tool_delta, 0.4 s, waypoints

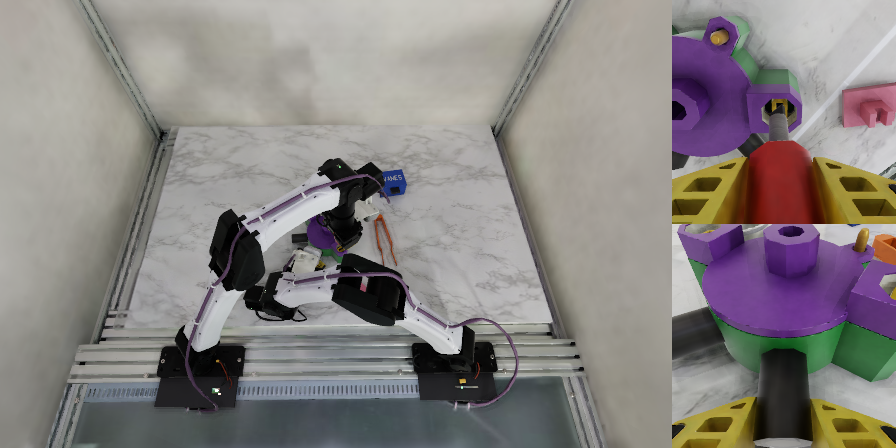R -51 917 419, 33 43 84, 93 -1 -36, 26. L 23 820 443, 2 100 1, 59 0 -81, 30. Camera 943, 1 86 51, 100 -1 0

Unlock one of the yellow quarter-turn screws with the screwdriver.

R500500500500500500474 L503480479497503478470
